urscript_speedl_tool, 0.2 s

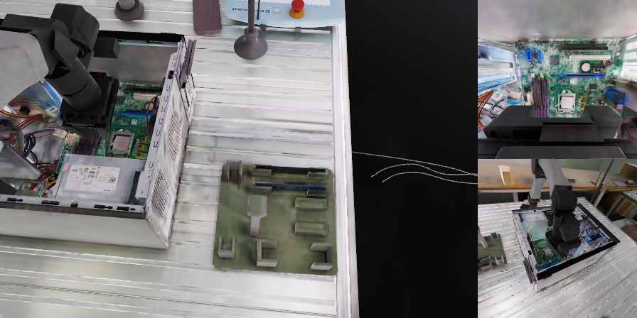R -276 604 354, 0 99 15, 100 1 -10, 31. Camera 676, -2 89 45, 100 2 0

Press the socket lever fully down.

speedl(in_tool([0.006, -0.005, 0.004, 0.02, 0.04, 0.00]), a=5)
rq_move(200)
